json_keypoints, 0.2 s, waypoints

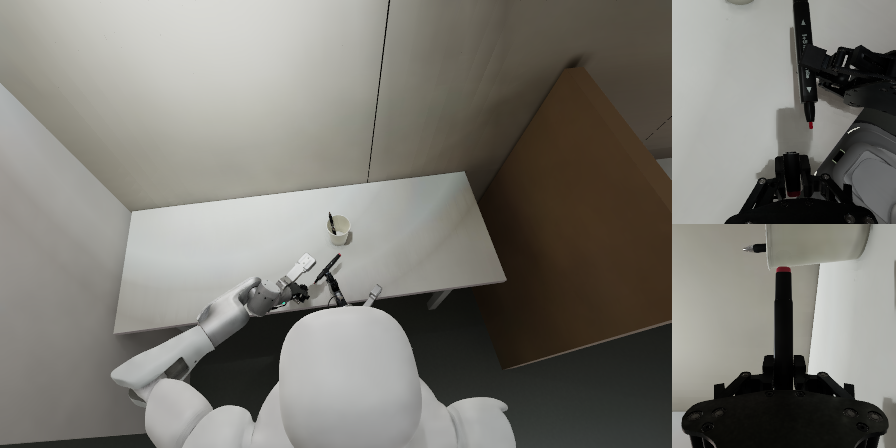R 486 28 93, 93 37 1, 1 0 -100, 15. L 436 114 88, 36 -36 -86, -70 -72 1, 14. Camera 47 24 1247, 48 -3 -88, -8 -100 0
{"right": {"points": [374.0, -15.9, 92.0, 485.5, 27.9, 110.1, 485.7, 28.0, 75.2]}, "left": {"points": [393.0, 156.4, 191.0, 424.4, 101.3, 87.7, 448.3, 126.0, 87.5]}}

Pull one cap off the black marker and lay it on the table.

{"right": {"points": [374.0, -16.0, 92.2, 485.6, 28.0, 102.7, 485.7, 28.0, 82.7]}, "left": {"points": [407.8, 190.7, 155.9, 444.2, 142.2, 51.8, 457.9, 156.7, 51.8]}}
